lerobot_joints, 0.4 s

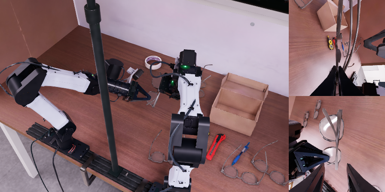R joints 23 79 73 -51 -25 13, 286 -46 244, 27 59 -76, 38 -79 -47, 37. L joints -26 69 31 10 35 -42, 268 16 189, 41 -83 -38, -31 -52 80, 4. Camera -430 -374 1021, 60 35 -72, 50 -87 0
{"right_j1.pos": 22.7, "right_j2.pos": 79.4, "right_j3.pos": 72.5, "right_j4.pos": -51.1, "right_j5.pos": -25.2, "right_j6.pos": 12.7, "right_grip.pos": 39, "left_j1.pos": -25.5, "left_j2.pos": 69.3, "left_j3.pos": 30.9, "left_j4.pos": 10.2, "left_j5.pos": 35.2, "left_j6.pos": -42.4, "left_grip.pos": 4}

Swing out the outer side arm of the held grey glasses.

{"right_j1.pos": 24.4, "right_j2.pos": 80.4, "right_j3.pos": 72.1, "right_j4.pos": -48.9, "right_j5.pos": -23.2, "right_j6.pos": 13.9, "right_grip.pos": 38, "left_j1.pos": -25.1, "left_j2.pos": 68.2, "left_j3.pos": 32.8, "left_j4.pos": 9.7, "left_j5.pos": 34.2, "left_j6.pos": -44.2, "left_grip.pos": 0}
